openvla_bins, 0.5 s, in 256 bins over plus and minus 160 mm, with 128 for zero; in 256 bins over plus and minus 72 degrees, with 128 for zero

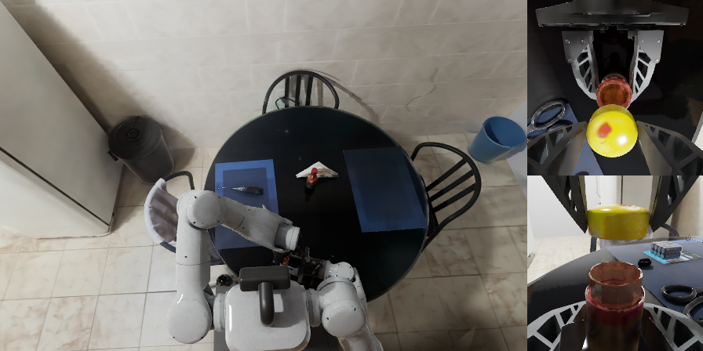R 87 364 1302, -93 -14 34, 29 -84 46, 41. L 69 321 1237, 2 48 87, -29 84 -46, 40. Camera 1356, -2 -48 -88

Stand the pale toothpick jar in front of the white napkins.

128 128 129 128 128 127 91 133 131 130 128 128 128 90
